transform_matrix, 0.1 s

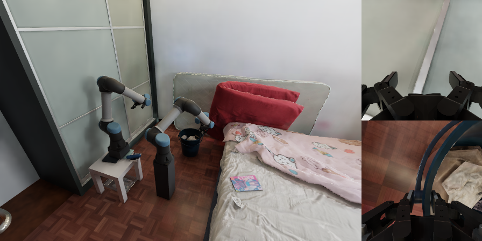R 725 -409 292, -4 8 -100, -42 90 9, 28. L 532 426 629, 11 82 -56, -94 -9 -32, 85. Camera -994 -804 1485, 81 32 -49, 37 -93 0
right matrix: -0.906 -0.422 -0.040 0.725 -0.423 0.902 0.083 -0.409 0.001 0.092 -0.996 0.292; gripper: 0.028
left matrix: 0.312 -0.944 0.112 0.532 -0.567 -0.091 0.819 0.426 -0.763 -0.319 -0.563 0.629; gripper: 0.085

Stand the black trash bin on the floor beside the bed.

right matrix: -0.906 -0.422 -0.035 0.726 -0.423 0.902 0.081 -0.409 -0.003 0.088 -0.996 0.311; gripper: 0.000
left matrix: 0.312 -0.944 0.111 0.532 -0.567 -0.090 0.819 0.426 -0.763 -0.319 -0.563 0.629
